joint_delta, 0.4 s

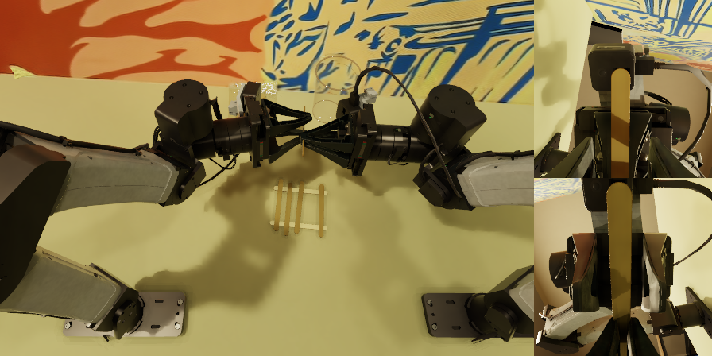R joints 31 93 31 59 -53 99, 250 0 181, 9 100 -4, -21 -2 -98, 8. L joints -29 93 31 57 48 -98, 276 12 175, 21 -97 -6, 22 -1 98, 34. Camera -13 70 587, 43 0 -90, 0 -100 1

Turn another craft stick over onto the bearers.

R500493502500499503495 L500501499511500501499
